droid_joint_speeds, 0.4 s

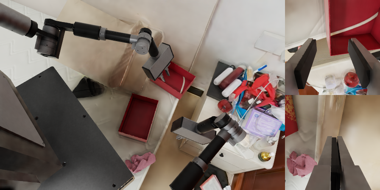R joints 127 -85 -101 -58 25 104 -25, 463 -229 123, -22 23 -95, 53 -79 -31, 0. L joints -122 -99 143 -59 -22 65 -150, 614 33 154, 23 -29 -93, 96 22 17, 30. Camera 197 -299 1005, 28 34 -90, 78 -63 0

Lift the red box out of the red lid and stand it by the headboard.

done
